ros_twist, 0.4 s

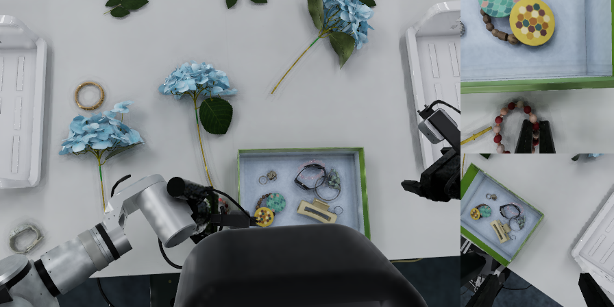R 261 -339 266, 22 24 -95, 57 -82 -7, 87. L 215 48 16, -3 -34 -94, -100 9 0, 7. Camera 166 13 1055, 18 -1 -98, -6 -100 0

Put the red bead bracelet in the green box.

right_twist: {linear: {x: 0.000, y: 0.000, z: 0.000}, angular: {x: 0.00, y: 0.00, z: 0.00}}
right_gripper: {position: 0.088}
left_twist: {linear: {x: -0.050, y: 0.005, z: 0.112}, angular: {x: -0.01, y: 0.00, z: 0.01}}
left_gripper: {position: 0.000}
